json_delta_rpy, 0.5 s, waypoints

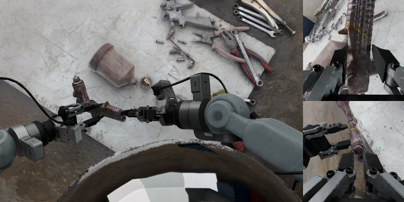R 318 29 167, 28 75 -60, 2 -63 -78, 11. L 346 97 125, 25 -83 -49, -81 10 -58, 33. Camera 114 3 1249, 20 -4 -98, -20 -98 0

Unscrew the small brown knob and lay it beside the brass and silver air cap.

{"right": {"position": {"x": -2.0, "y": 0.4, "z": 2.0}, "rotation": {"roll": -34.8, "pitch": -34.7, "yaw": 49.9}, "grip": 0.00}, "left": {"position": {"x": -1.0, "y": 0.7, "z": -1.2}, "rotation": {"roll": 0.3, "pitch": 0.7, "yaw": 0.2}, "grip": 0.00}}
